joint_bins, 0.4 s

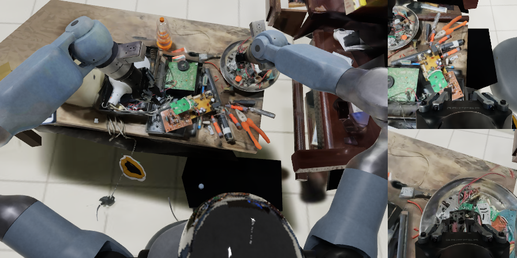R joints -137 -64 81 71 140 -31 25, 700 -154 62, 44 10 -89, 18 -98 -3, 29. L joints 125 38 -99 -93 -45 28 72, 467 133 227, -5 -42 -90, -99 11 0, 25. Camera 44 48 1061, 36 -1 -93, -4 -100 0

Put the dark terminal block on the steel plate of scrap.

134 124 111 117 119 128 103 58 128 128 128 128 128 128 128 61
